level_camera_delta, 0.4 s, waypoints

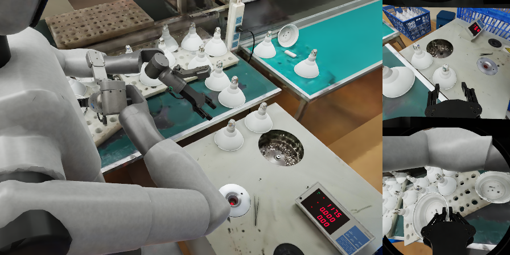R -339 550 559, -61 59 53, 79 39 48, 8. L 73 662 631, 76 58 -29, -28 -10 -95, 59. Camera 811, 0 77 64, 100 0 0

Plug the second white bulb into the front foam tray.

R493519497499499501492 L514521490513500501501
